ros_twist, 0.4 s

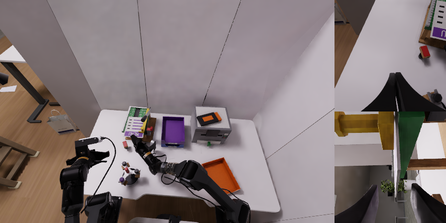R 348 239 112, 69 72 1, 1 1 -100, 36. L 180 361 280, 66 22 -71, 31 -95 -1, 0. Camera -99 12 972, 62 4 -79, 8 -100 2

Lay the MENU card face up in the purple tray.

right_twist: {linear: {x: 0.024, y: 0.016, z: -0.002}, angular: {x: 0.00, y: 0.00, z: 0.00}}
right_gripper: {position: 0.036}
left_twist: {linear: {x: 0.000, y: 0.000, z: 0.000}, angular: {x: 0.00, y: 0.00, z: 0.00}}
left_gripper: {position: 0.000}
